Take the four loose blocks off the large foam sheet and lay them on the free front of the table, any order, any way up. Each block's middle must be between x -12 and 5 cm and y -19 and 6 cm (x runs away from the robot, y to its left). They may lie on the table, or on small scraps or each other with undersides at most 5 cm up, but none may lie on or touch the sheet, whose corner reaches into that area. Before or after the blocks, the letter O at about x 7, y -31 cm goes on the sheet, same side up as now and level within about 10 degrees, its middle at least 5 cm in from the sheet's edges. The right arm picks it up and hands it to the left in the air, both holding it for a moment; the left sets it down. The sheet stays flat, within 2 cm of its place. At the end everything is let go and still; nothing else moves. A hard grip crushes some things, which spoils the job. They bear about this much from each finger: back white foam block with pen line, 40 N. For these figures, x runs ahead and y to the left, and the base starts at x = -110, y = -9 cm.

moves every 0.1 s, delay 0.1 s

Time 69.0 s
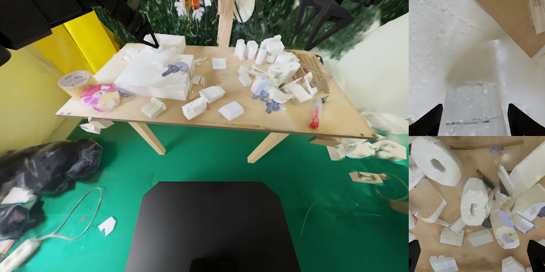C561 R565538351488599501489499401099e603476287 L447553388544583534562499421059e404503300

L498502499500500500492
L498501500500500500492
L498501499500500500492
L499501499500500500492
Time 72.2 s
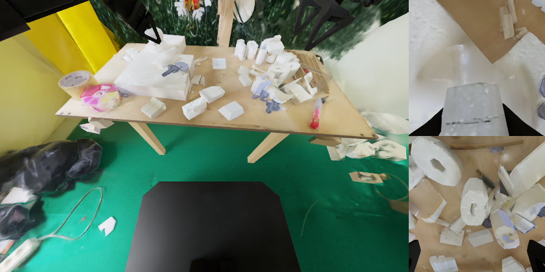C561 R565538351488599501489499401099e603476287 L455546377543584534563498423045e396501294

L529500468
L520499478e494504496
L522499480501503500500e497504498
L525500479
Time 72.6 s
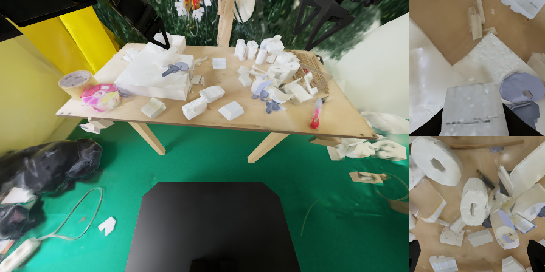C561 R565538351488599501489499401099e603476287 L464545368543584534562500422045e394500292

L531506470499503500500
L534505470499504500500
L535504472499504500500
L536503472499504500500
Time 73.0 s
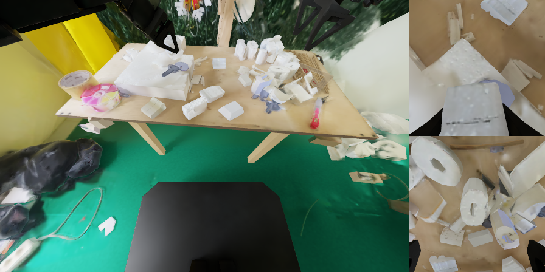C561 R565538351488599501489499401099e603476287 L472546360543584535564499423045e394501292

L540502473500505501500
L543502474500505501500e516506514
L542502475500505500500e517507516
L543503477499505499500
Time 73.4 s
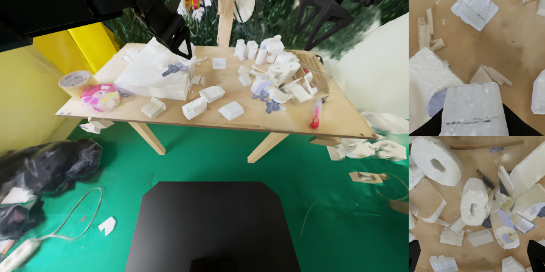C561 R565538351488599501489499401099e603476287 L484546352542584534563500422045e397501295

L541505478499505500500
L543504479499505500500
L528503484499504500500
L528503485499504500500
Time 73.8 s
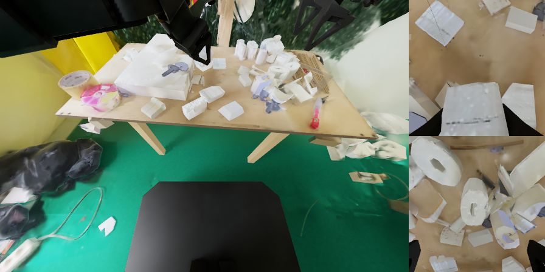C561 R566538351488599501489499401099e603476287 L498547345544584533560500420045e405502300

L531503486499503500500
L542503481499505500500
L531503484499505500500e522507513
L528504485499504500500e521509512
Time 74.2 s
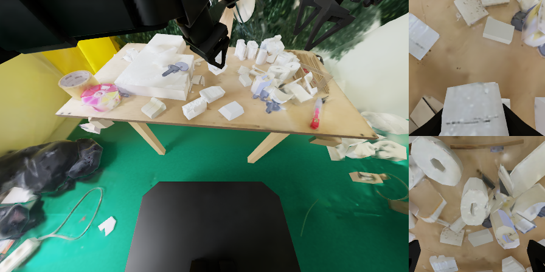C561 R566538351488599501489499401099e603476287 L508547341544584532557500418045e412502305

L532507486
L536507483499504501500
L533513482500505501500
L524521488
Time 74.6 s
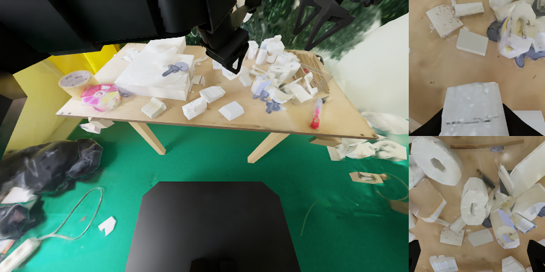C561 R566538351488599501489499401099e603476287 L519548337545584531556500417045e421504309

L514532490498502501500
L509538491498503502500
L502532496e504523504
L502524496e503519503
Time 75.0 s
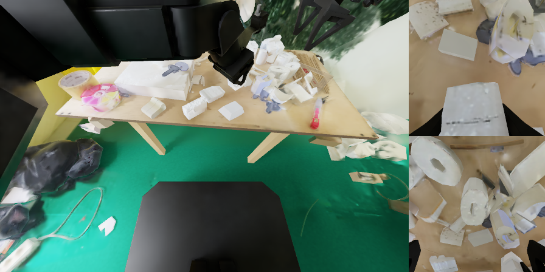C561 R565538351488599501489499401099e603476287 L523557335545583531556501417045e425509311

L504517495
L504511498
L503508498499501500530
L503507497499501500530
